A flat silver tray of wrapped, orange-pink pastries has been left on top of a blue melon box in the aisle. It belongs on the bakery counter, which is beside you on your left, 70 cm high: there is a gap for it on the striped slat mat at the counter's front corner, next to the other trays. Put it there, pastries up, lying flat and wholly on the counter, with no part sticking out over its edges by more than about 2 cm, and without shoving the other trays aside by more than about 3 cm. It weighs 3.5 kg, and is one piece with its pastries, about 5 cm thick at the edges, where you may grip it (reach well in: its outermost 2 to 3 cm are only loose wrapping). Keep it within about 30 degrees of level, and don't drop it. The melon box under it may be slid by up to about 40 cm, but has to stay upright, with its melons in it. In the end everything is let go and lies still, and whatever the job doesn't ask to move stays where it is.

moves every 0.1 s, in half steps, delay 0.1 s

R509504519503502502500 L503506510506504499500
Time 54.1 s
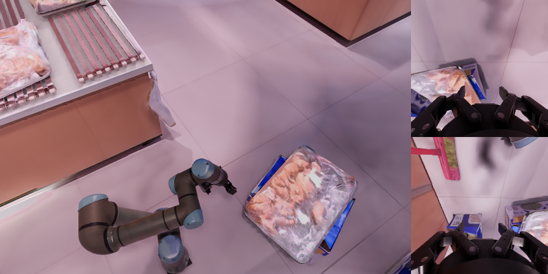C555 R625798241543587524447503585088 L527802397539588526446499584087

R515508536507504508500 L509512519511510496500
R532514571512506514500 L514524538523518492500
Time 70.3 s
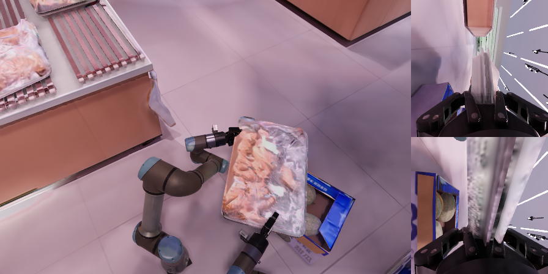C555 R575798358559501581498400503050 L549800470596501527500400502048

R461406519503482500490 L391402496503482500490
R460404520501482498490 L389402495503482500490
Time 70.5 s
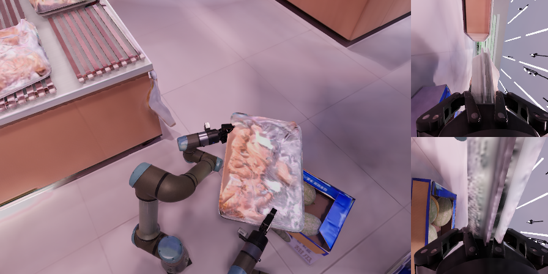C555 R572790360554501584498400502050 L539792470595501533500400502048

R459406522501480498490 L390402494504482501490
R458404523501480498490 L390400491504482501490
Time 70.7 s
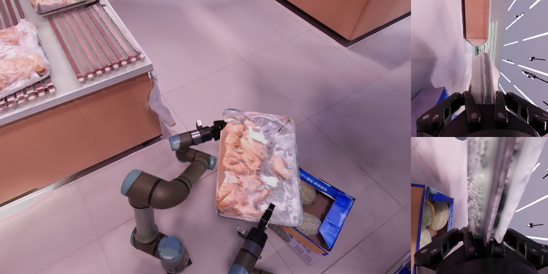C555 R568783362549501587498400503050 L529783470592501538500400502048

R459404522503480500490 L391402489503482500490
R458404523503480500490 L391400489503484500490
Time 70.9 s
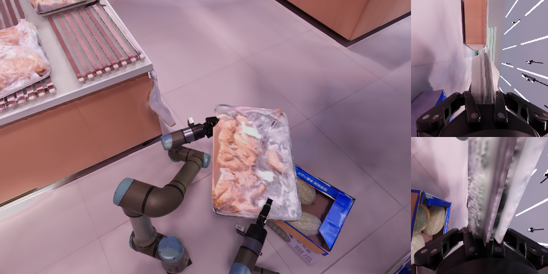C555 R565775365543501590498400502050 L518775470590501544501400501048

R457404525503480500490 L392400488503484500490
R455402527503480500490 L392398488504482501490
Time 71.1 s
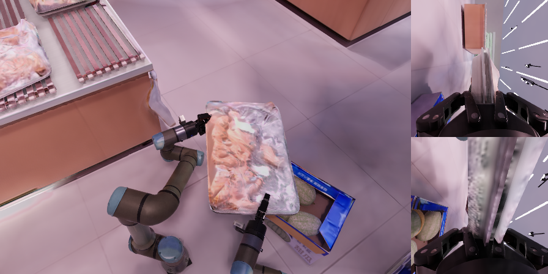C555 R561767367537501593498400502050 L508767469587501549501400501048

R455402527501482498490 L393400486503482500490
R451404529501480498490 L392400485503482500490
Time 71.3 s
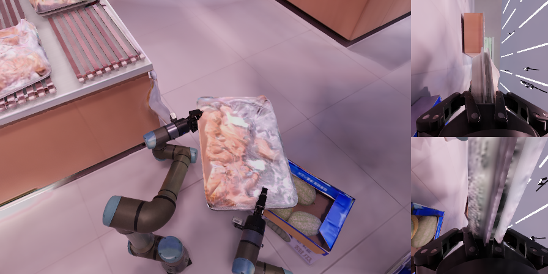C555 R557759370532501595498400502050 L498758469584501554501400500048

R449406529501480498490 L390402484503482500490
R446410530503480500490 L387406481504482501490
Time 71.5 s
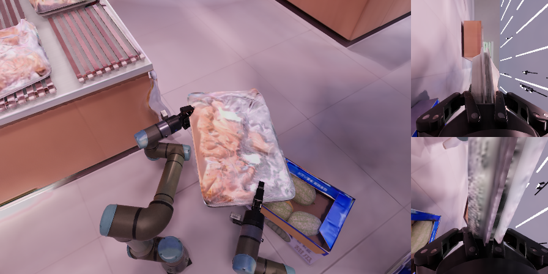C555 R553751373526501597498400502050 L488750468580501559501400500048

R442412532503480500490 L386408483504482501490
R437418535503480500490 L381412482504482501490
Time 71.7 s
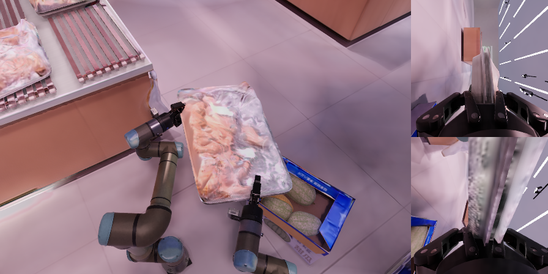C555 R548743376520501598498400502050 L477742467577500564501400500048

R437422535501480498490 L383416480502482501490
R431426536501480498490 L378420480502482501490
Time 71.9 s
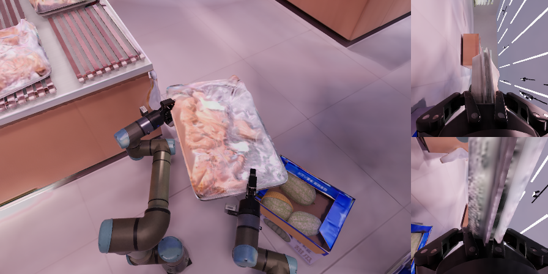C555 R542737379514501599498400501050 L466735466573500569501400499048

R428428537501480498490 L378422480503482502490
R424434539501482498490 L375426480504482501490
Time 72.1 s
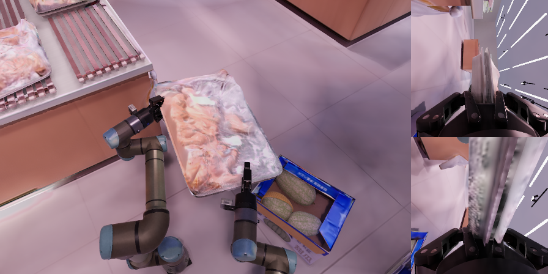C555 R538732382509501600497400501050 L458730464569501572502400499048

R421438539501480498490 L375432480503482502490
R416442540503480500490 L372438478502482501490
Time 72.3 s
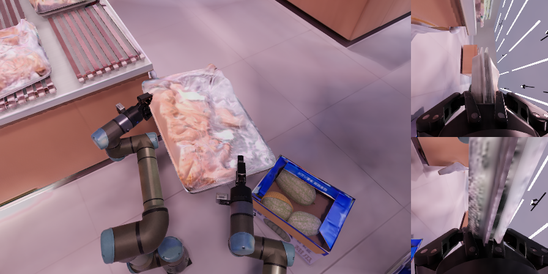C555 R529725387502501600497400501050 L443722463564500577502400499048

R413446540503480500490 L371442479502482501490
R406452540503482500490 L370448481502482501490
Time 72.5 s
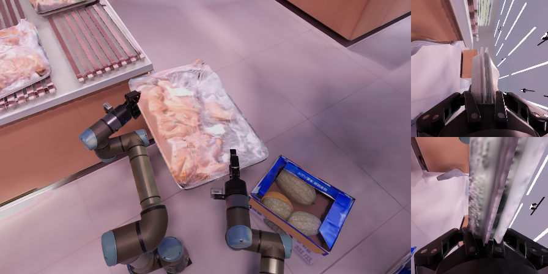C555 R521721391495501600497400500050 L431717461559500581503400499048

R405454541501482498490 L371448479502484501490
R406462540501482498490 L375456480502484501490
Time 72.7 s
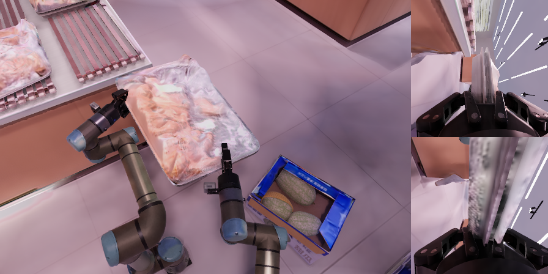C555 R513717395490501599497400500050 L418713460554500584503400499048

R411466536501482498490 L385462480502486501490
R424476529500486500490 L406470483502488501490
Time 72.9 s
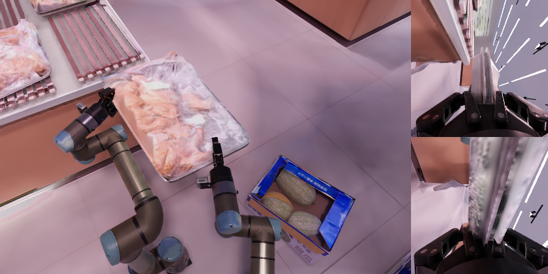C555 R505715399484501599496400500050 L407710458549500587503400498048

R435478524500488500490 L419474485502490501490
R453482517502492501490 L446482490502494501490
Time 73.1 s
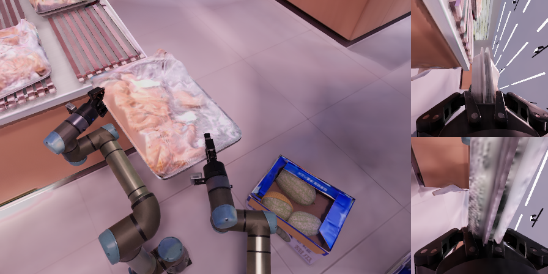C555 R499713401481501598496400500050 L399708457546500589504400498048

R462484511503494500490 L460486490
R479488505 L483492493
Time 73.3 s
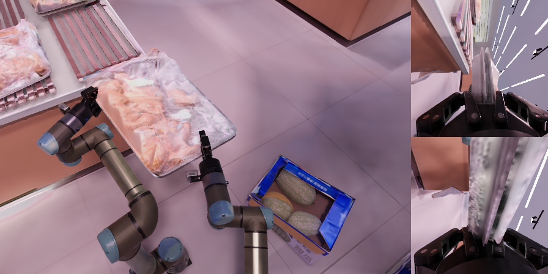C555 R496712403479501598497400500050 L394707457545500590504400498048

R488490499 L496492495
R498492496 L505494496
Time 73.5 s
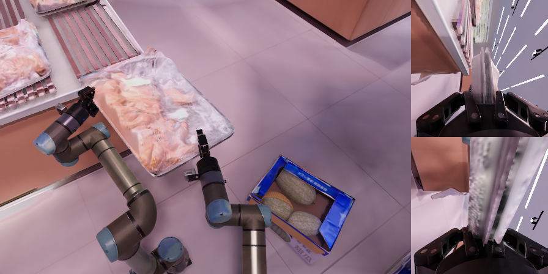C555 R495712403478501598496400500050 L393707456544500590504400498048

R498492496 L506494495
R498492496 L506494495
R498492496 L506494495
R498494496 L506494495
R498494496 L506494495
R488496506 L496496505
R479498519 L485498517500500503490
